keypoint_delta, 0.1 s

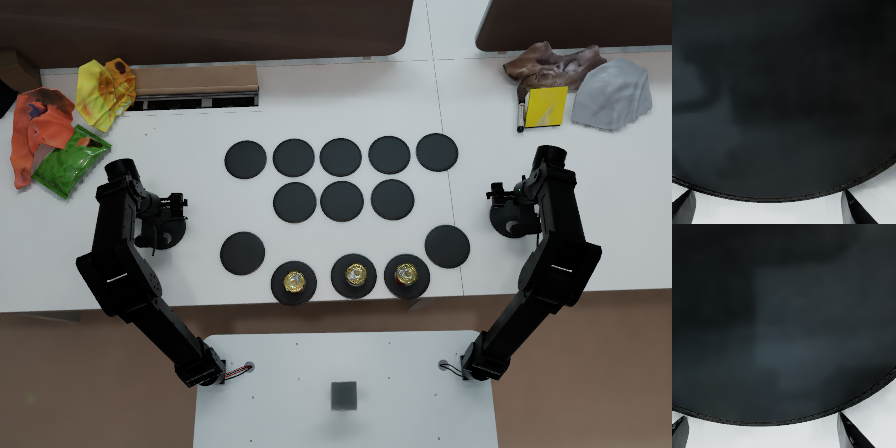R 434 1084 410, -1 97 23, -100 0 -4, 68. L -460 1084 384, 0 98 22, -100 0 -2, 69. Camera 1098, -1 95 30, 100 1 0

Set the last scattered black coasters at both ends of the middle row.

R500502458477499520497501468 L503503458523499519507500467
